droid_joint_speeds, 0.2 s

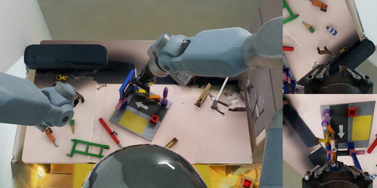R joints 43 70 -112 81 -70 20 3, 576 -46 138, 27 32 -91, -77 64 0, 15. L joints -57 -71 130 -106 63 -3 31, 548 184 164, 57 0 -82, 58 71 41, 26. Camera 5 8 1215, 43 -5 -90, -11 -99 0

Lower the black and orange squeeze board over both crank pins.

[0.00, 0.00, -0.01, -0.01, 0.00, -0.01, 0.01, 1.00, 0.00, 0.00, 0.00, 0.00, 0.00, 0.00, 0.00, 0.74]
